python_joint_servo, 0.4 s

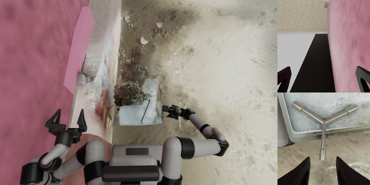R joints -25 65 -53 -94 8 8 -43, 379 -259 504, 8 41 -91, 98 -20 0, 35. L joints 15 59 127 -142 20 -71 -78, 225 246 1104, 99 -2 -10, 2 100 2, 89. Camera 28 -33 1707, 41 0 -91, -2 -100 -1
right.servo_j([-0.438, 1.134, -0.924, -1.648, 0.139, 0.144, -0.747])
right.gripper.move(0.035)
left.servo_j([0.267, 1.028, 2.210, -2.472, 0.344, -1.239, -1.366])
left.gripper.move(0.089)

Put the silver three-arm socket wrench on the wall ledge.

right.servo_j([-0.386, 0.989, -0.907, -1.543, 0.088, 0.210, -0.715])
right.gripper.move(0.036)
left.gripper.move(0.090)
